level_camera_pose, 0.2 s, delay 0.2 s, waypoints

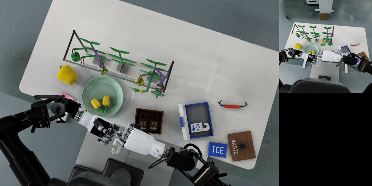R -62 1229 1, -70 70 15, -68 -71 16, 41, tips -27 112 188, -31 175 207, -38 125 157, -59 130 148, -79 136 140. L -95 1258 3, 62 -67 -40, 67 72 -16, 51, tips 9 107 197, 10 190 202, 23 127 151, 45 133 146, 66 138 140. Camera 1560, 0 99 13, 100 0 0
R485807250430570515432429516041t500500500i500500500m500500500r500500500l500500500 L476815251562433460567572484051t500500500i500500500m500500500r500500500l500500500

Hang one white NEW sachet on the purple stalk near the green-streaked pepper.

R484807250431571516432429517026 L479811249562433459568572485056t500501500i500499500
